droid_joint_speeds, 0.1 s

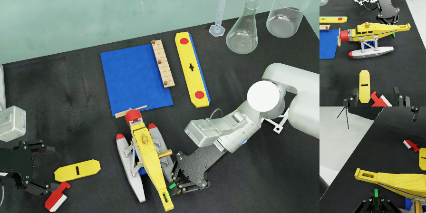R joints 61 38 -88 -68 42 -13 67, 364 -28 58, -32 80 -51, 93 37 0, 6. L joints -72 57 89 -77 -40 -2 -65, 438 200 114, 1 -72 -69, -100 -1 0, 70. Camera 98 64 821, 51 -12 -85, -23 -97 0

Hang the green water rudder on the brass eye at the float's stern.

[-0.04, -0.02, -0.02, 0.06, -0.01, -0.03, -0.02, 1.00, 0.00, 0.00, 0.00, 0.00, 0.00, 0.00, 0.00, 0.01]
